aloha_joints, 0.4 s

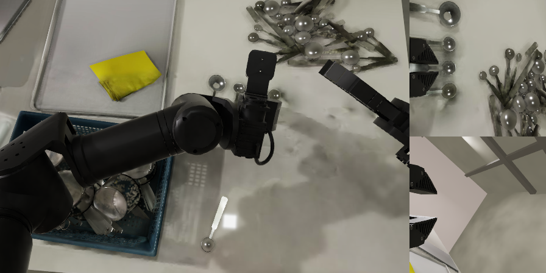R joints -8 -69 34 -109 -115 5 45, 459 -142 268, 44 86 26, 58 -6 -81, 37. L joints -53 20 -73 -93 105 27 74, 503 -49 30, 52 -7 -85, -13 -99 0, 12. Camera 154 39 782, 33 3 -95, 8 -100 0
[-0.926, 0.351, -1.269, -1.618, 1.838, 0.472, 1.286, 0.11, -0.133, -1.213, 0.586, -1.911, -2.012, 0.080, 0.782, 0.34]

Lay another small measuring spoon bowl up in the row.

[-0.916, 0.347, -1.277, -1.602, 1.822, 0.460, 1.273, 0.27, -0.262, -1.138, 0.647, -1.775, -1.711, 0.179, 0.985, 0.35]
